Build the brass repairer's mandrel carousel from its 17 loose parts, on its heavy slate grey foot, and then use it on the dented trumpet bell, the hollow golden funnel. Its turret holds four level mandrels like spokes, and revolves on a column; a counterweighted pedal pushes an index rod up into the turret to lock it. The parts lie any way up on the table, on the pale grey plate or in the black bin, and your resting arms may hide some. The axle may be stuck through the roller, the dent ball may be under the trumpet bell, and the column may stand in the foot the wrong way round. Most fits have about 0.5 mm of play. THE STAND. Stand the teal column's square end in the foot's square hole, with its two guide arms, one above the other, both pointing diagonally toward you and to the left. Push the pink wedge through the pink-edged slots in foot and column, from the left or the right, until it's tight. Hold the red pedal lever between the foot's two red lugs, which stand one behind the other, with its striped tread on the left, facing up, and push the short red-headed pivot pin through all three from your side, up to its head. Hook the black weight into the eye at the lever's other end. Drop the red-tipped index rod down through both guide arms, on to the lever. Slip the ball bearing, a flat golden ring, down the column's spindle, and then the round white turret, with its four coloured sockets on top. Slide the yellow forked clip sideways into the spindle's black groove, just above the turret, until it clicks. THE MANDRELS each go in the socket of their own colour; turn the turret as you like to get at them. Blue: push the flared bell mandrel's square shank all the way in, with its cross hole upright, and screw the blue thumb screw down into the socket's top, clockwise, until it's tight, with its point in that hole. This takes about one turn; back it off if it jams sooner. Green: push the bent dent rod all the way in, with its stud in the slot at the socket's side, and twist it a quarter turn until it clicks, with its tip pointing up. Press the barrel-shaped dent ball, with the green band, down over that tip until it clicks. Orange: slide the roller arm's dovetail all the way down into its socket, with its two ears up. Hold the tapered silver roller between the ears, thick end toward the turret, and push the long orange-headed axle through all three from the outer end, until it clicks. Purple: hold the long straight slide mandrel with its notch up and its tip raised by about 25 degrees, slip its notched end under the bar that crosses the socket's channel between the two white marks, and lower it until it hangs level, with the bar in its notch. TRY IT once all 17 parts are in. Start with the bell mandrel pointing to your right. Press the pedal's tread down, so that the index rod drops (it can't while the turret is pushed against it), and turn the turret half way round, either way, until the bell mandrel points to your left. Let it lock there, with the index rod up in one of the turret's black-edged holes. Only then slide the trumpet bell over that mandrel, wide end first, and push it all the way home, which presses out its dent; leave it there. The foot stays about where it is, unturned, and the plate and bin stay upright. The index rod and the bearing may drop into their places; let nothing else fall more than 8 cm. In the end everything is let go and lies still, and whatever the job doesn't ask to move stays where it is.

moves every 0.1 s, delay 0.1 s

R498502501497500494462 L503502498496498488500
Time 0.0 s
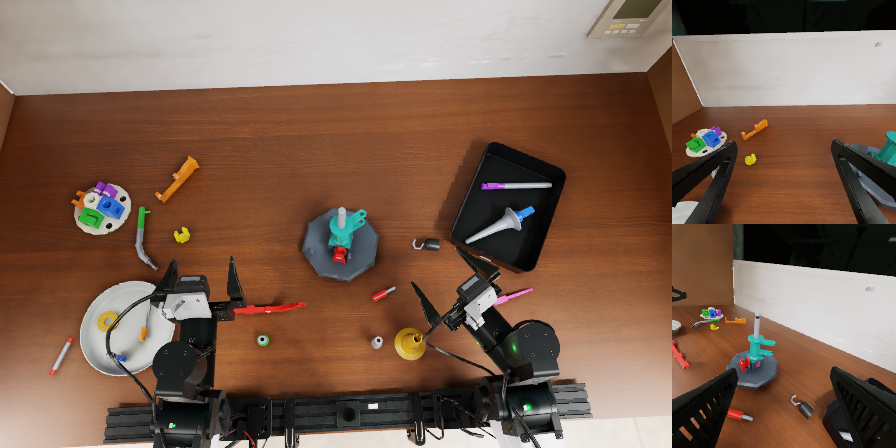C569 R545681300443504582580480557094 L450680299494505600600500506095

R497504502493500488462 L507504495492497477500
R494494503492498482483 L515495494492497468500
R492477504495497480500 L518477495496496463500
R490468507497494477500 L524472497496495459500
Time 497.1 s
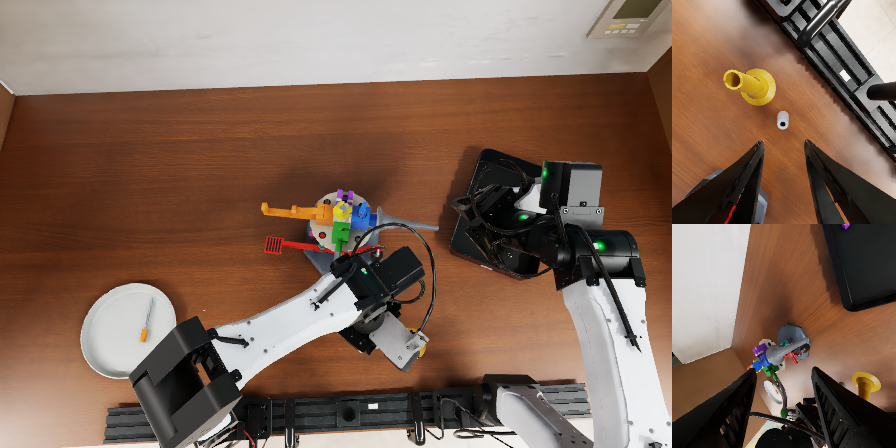C569 R554669315458576550554565447057 L519706272520596482436499423042

R487497506526469480500
R487500504526469479500
R487504503525469478500
R487505503525470477500
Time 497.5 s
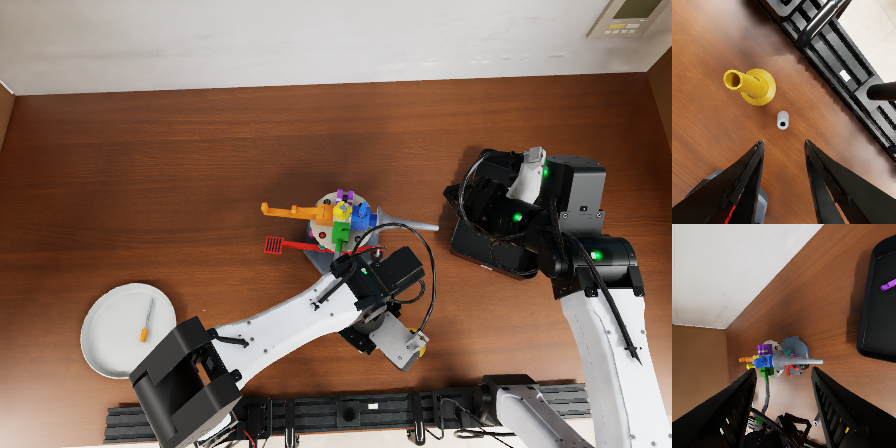C569 R551662320456566561576563487057 L519706272520596482436499423042

R486504503526470477500
R486503503527471476500
R486503503527472476500
R485504502527474475500
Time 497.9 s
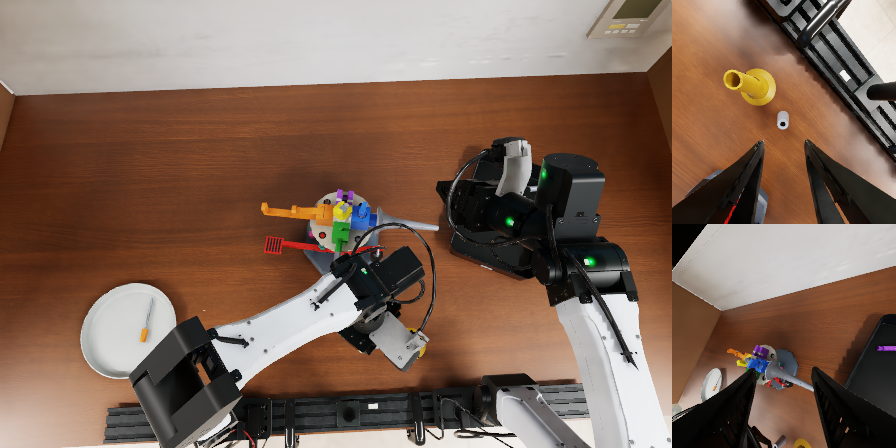C569 R549658325452555569587542527057 L519706272520596482436499423042

R485505502527475475500
R485504501527476474500
R486504502527477473500
R486504502528478473500
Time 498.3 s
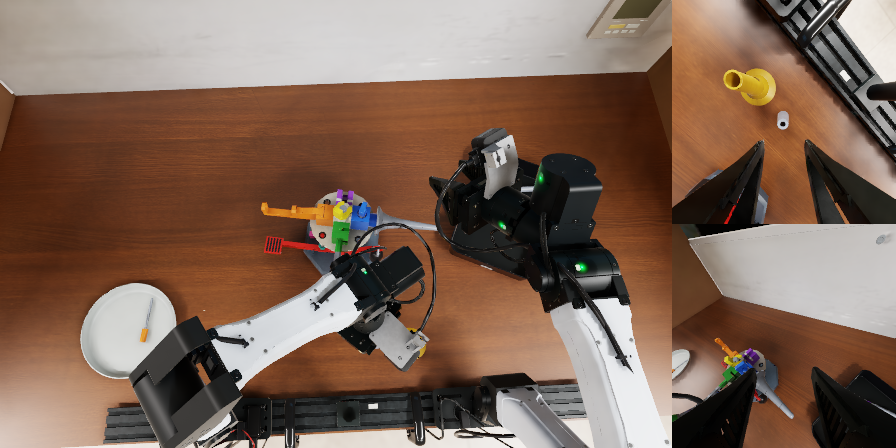C569 R546652329448543574584506555057 L519706272520596482436499423042

R486505502528478472500
R485506501528480472500
R485506500529481472500
R485508500527483474500
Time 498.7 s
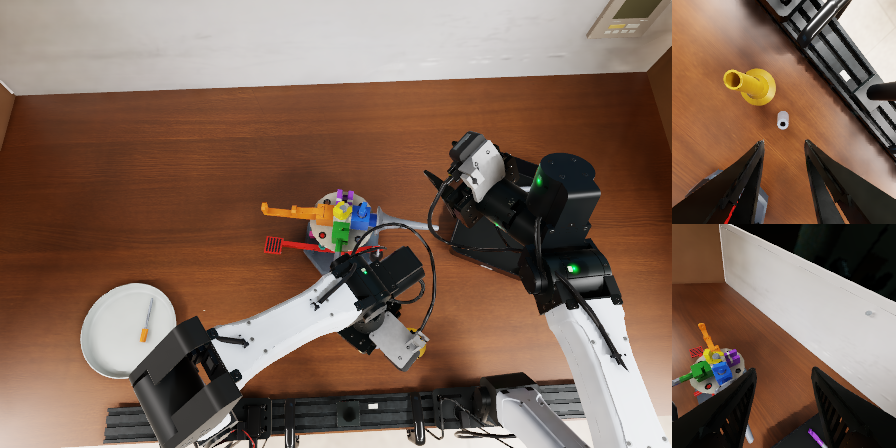C569 R542646332444530577568464564057 L519706272520596482436499423042

R486510499524484475500
R487511499521486477500
R488513499519488479500
R489516500515490482500
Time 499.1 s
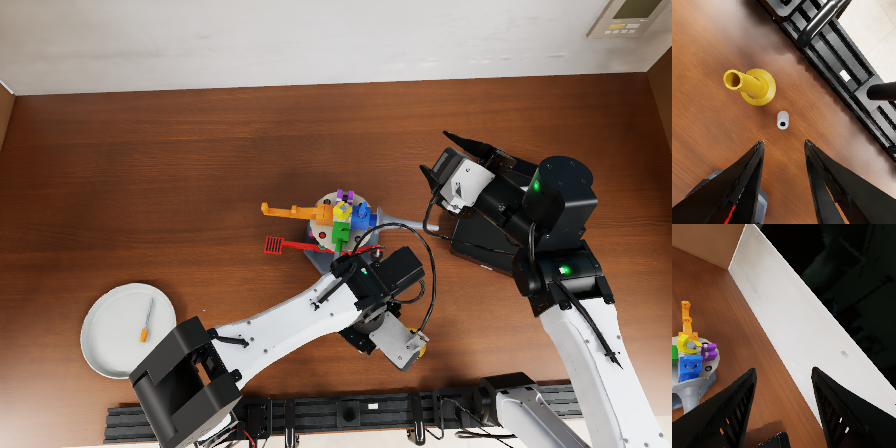C569 R539641333440520577548432555057 L519706272520596482436499423042

R490518500512491484500
R491521500508493487500
R491524500504494490500
R492526500500495493500
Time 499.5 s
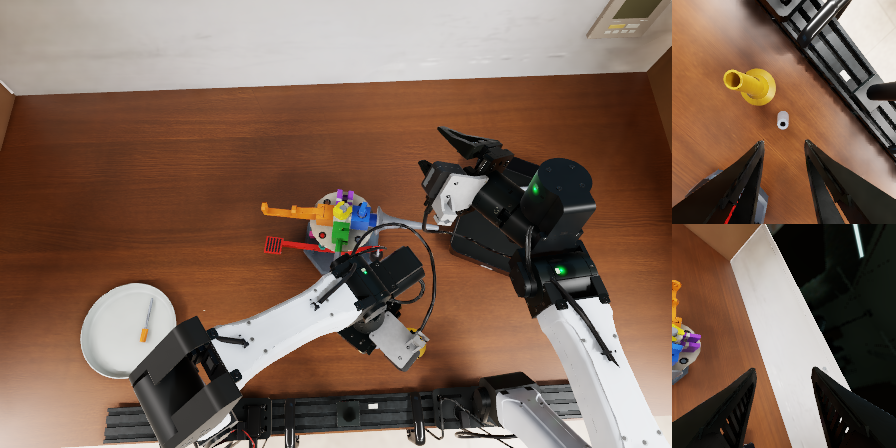C569 R538639333437515576534417544057 L519706272520596482436499423042

R493525500497496496500
R494523500496497497500
R495523500495498498500
R495523500495498499500
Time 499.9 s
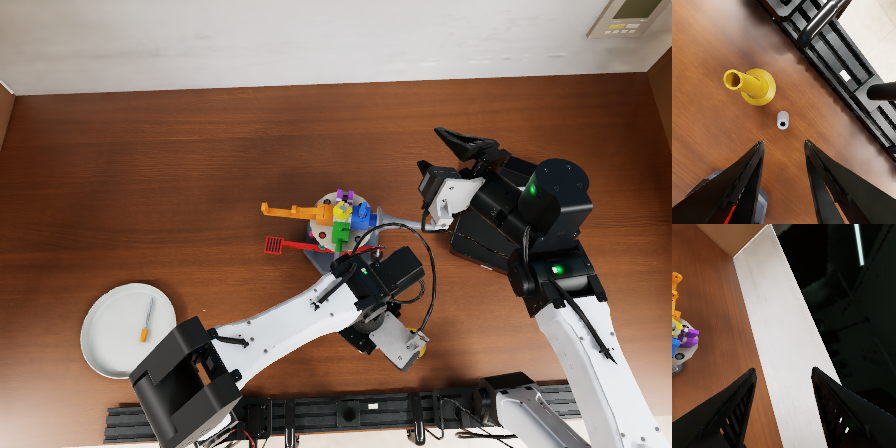C569 R537640333437514576530414541057 L519706272520596482436499423042

R495523500495498499500
R496518500495498499500
R497510499
R499504499
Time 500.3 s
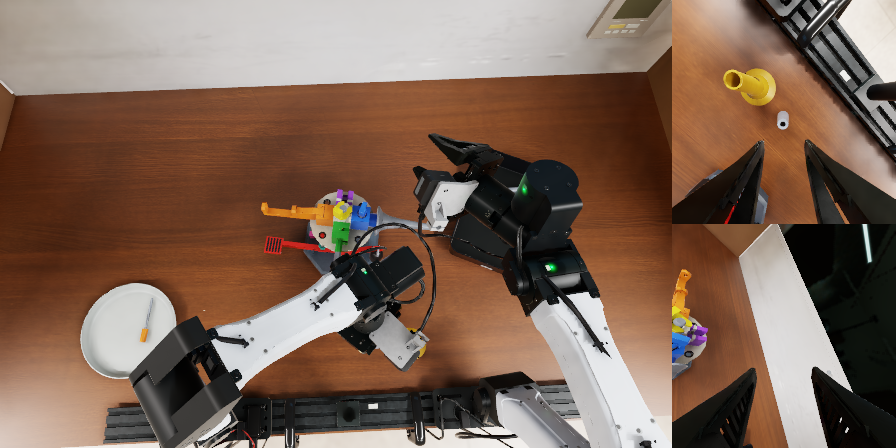C569 R536644334436518574528415545057 L519706272520596482436499423042

R499503499
R500503499
R500502500
hold
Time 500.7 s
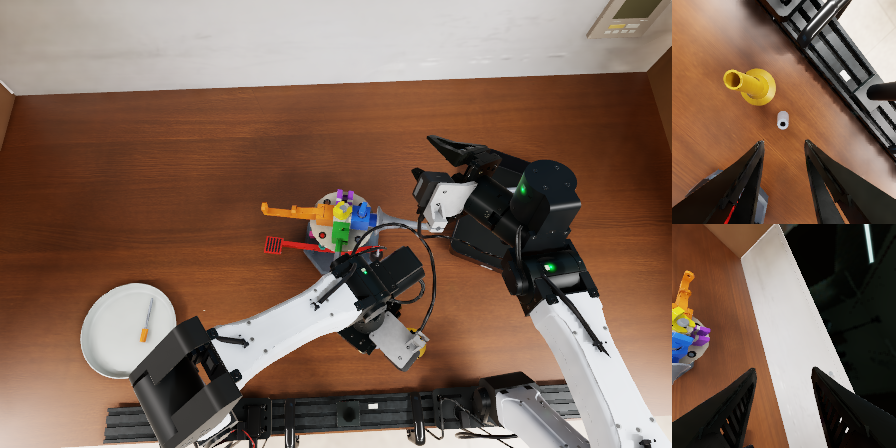C569 R536645333435518574528416546057 L519706272520596482436499423042

hold
hold
L503510499
L505518498
L503520496
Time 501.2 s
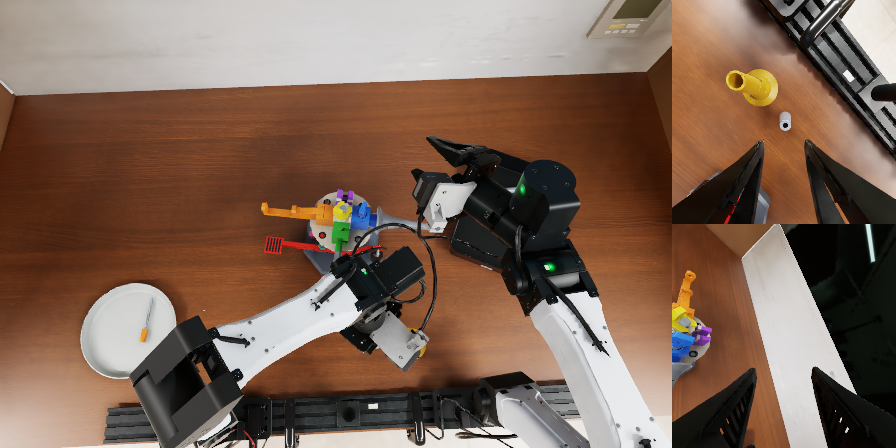C569 R536645333435519574528416546057 L520707272521596483436500423042

L502518494
L503514495
L503512496
L502511496
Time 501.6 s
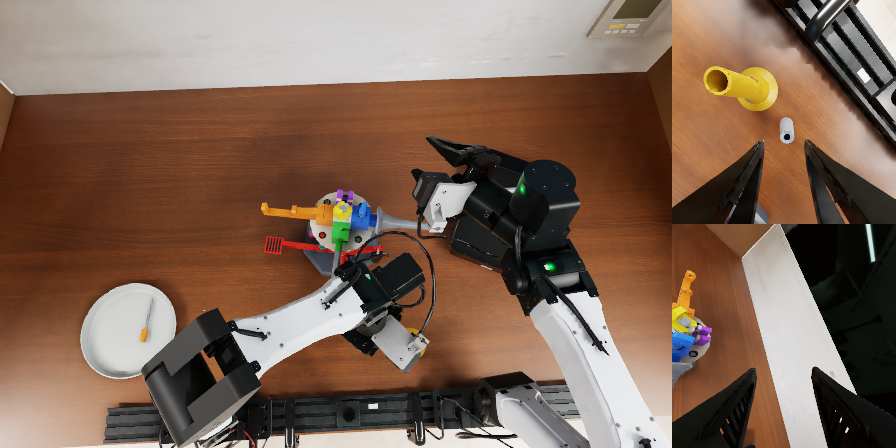C569 R536646333435519574528416546057 L520713272521596482437500423042

L501507496
L501507496
L502507496
L502508496
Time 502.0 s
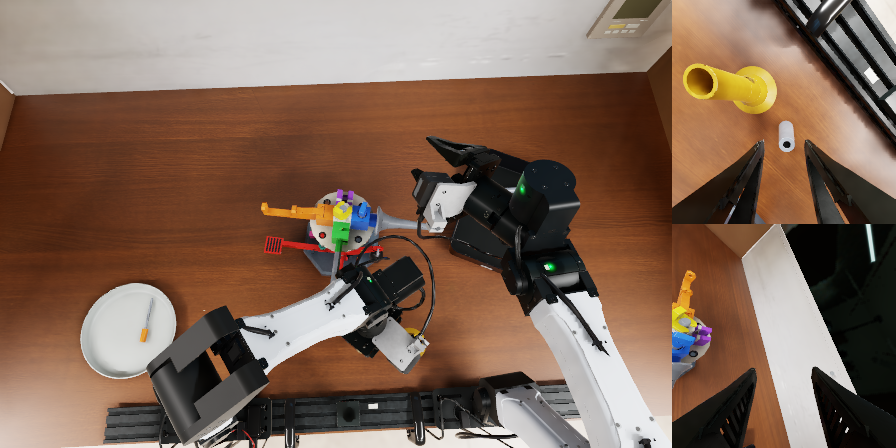C569 R536646333435519574528416546057 L521716271521596482437499423042

L502508496
L501505497
L501503498
L501501498
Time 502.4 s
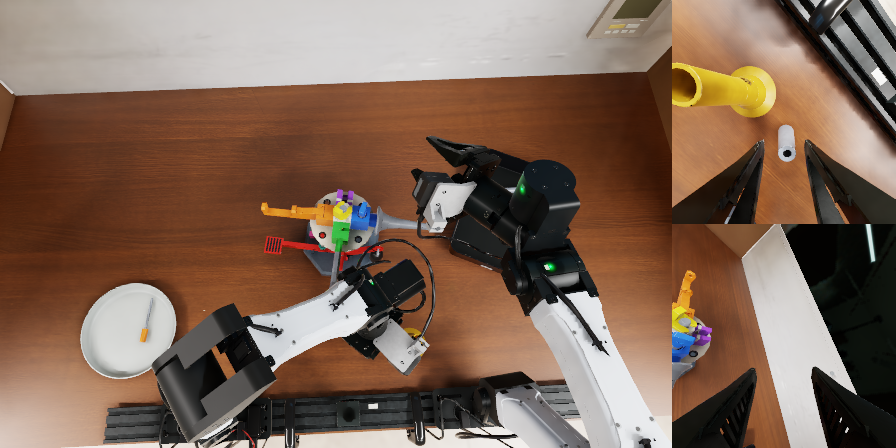C569 R536646333435519574528416546057 L521718271520596482437499423042

L501501498
L501501498
L501501498
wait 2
L500500500501499500460
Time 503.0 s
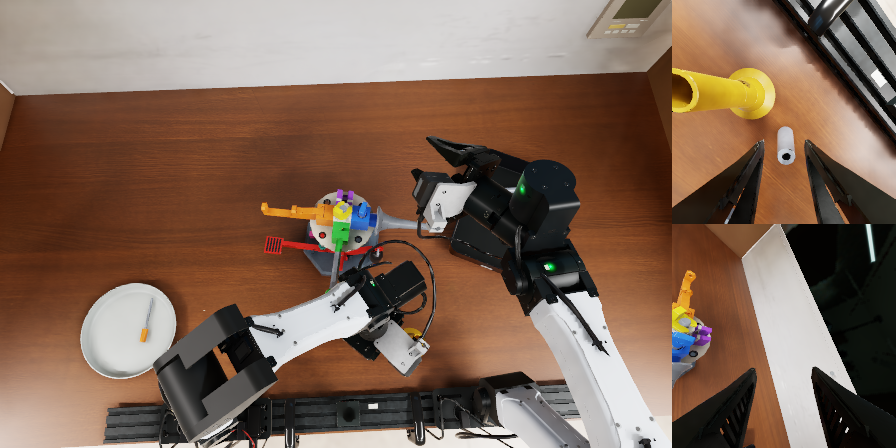C569 R536646333435519574528416546057 L522718270520596482436499423042

L499500500501499500460
L499499500501500500482
L499499501501500500485
L499499501501500500485
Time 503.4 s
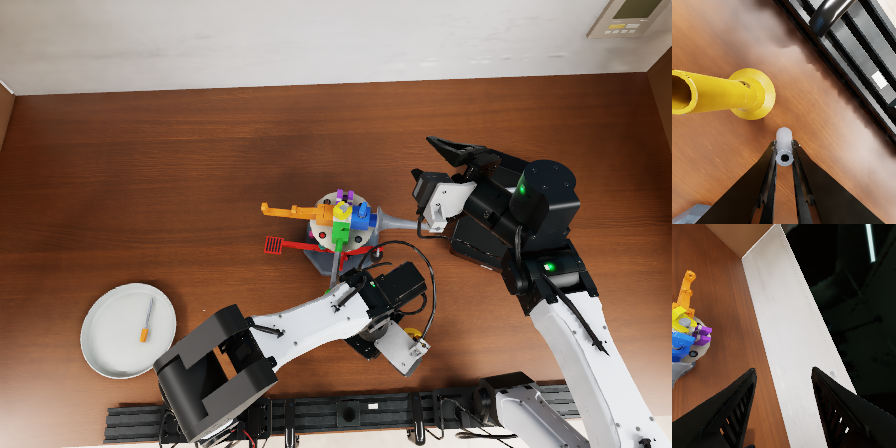C569 R536646333435519574528416546057 L522719270520596482437499422016

L499499500501500500485
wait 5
L495484499499498503490
L491469497498496505490
L498447500502490499490
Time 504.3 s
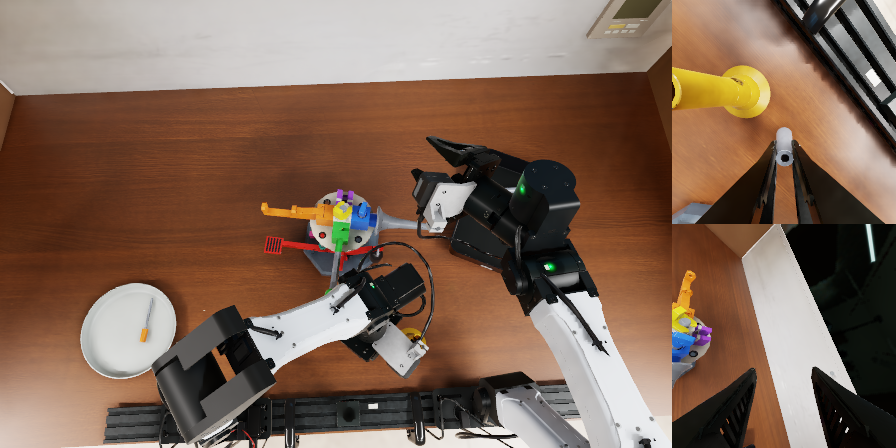C569 R536646333435519574528416546057 L518718268515597480438494422016

L514428508508485490490
L511418511508476485490
L502420512505468484490
L496434515500463484490
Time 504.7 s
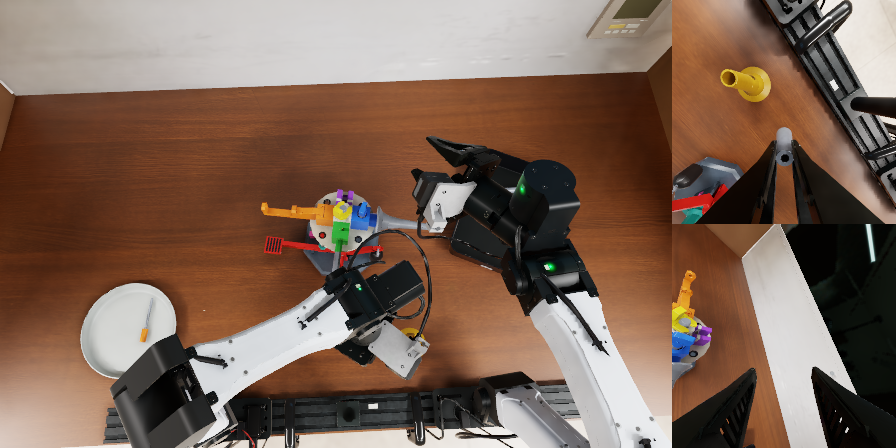C569 R536646333435519574528416546057 L516700267521597487450500414016

L495446520496460484490
L498458526492459483490
L502465526488460482490
R500500499 L507468530486462479490
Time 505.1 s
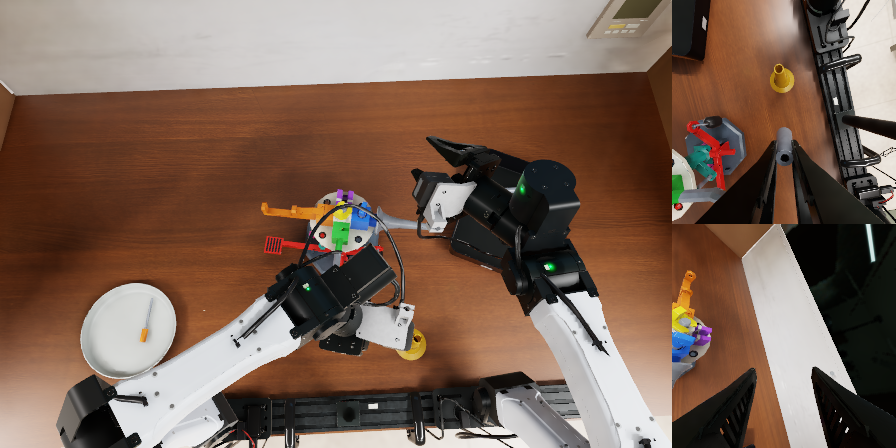C569 R536646333435519574528416546057 L513686272537593498488503401016

R499501499499500500500 L509471532485464478490
R488498490501496501500 L510472536484466476490
R477494480502492501500 L511473537483468474490
R467494480503491501500 L510471541483470472490
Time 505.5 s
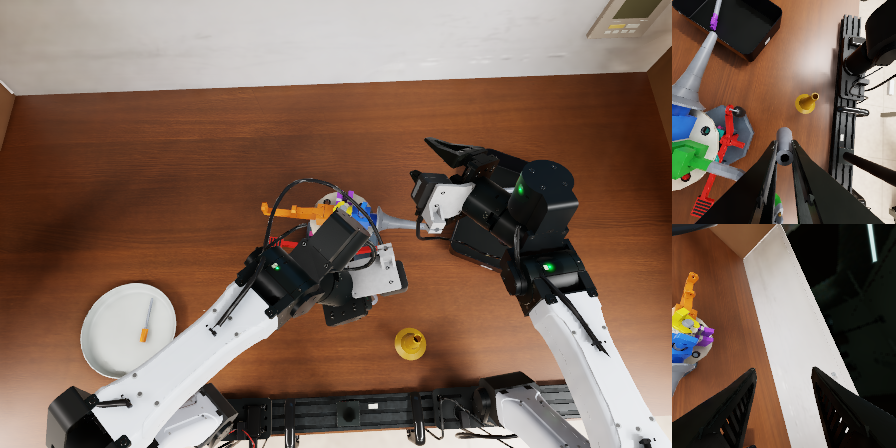C569 R534646332433519572527416547057 L517679285555583508526492404016

R464495485503491501500 L509471543482472471490
R469505498500494501500 L507467547482476468490
R474513509497498500500 L505468549482479467490
R485512510497500500500 L498468549483484466490
